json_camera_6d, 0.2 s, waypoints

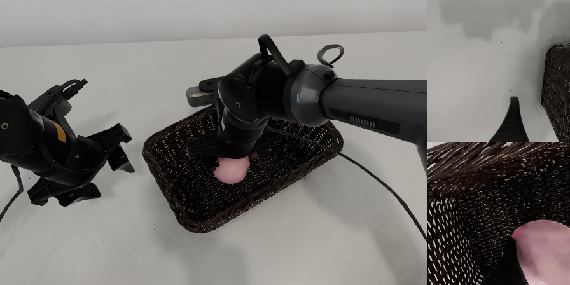R 27 28 602, -6 44 90, 97 -20 17, 55. L -151 50 520, 26 32 91, 80 -59 -3, 54. Camera 606, -5 -50 -87
{"right": {"position": [0.027, 0.028, 0.602], "rotation": [-0.252, -0.875, 0.412, 0.965, -0.199, 0.168], "gripper": 0.055}, "left": {"position": [-0.151, 0.050, 0.520], "rotation": [-0.534, -0.739, 0.410, 0.803, -0.595, -0.026], "gripper": 0.054}}

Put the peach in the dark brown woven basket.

{"right": {"position": [0.028, 0.039, 0.616], "rotation": [-0.256, -0.873, 0.415, 0.964, -0.202, 0.170], "gripper": 0.049}, "left": {"position": [-0.151, 0.050, 0.520], "rotation": [-0.534, -0.739, 0.411, 0.804, -0.594, -0.025], "gripper": 0.055}}
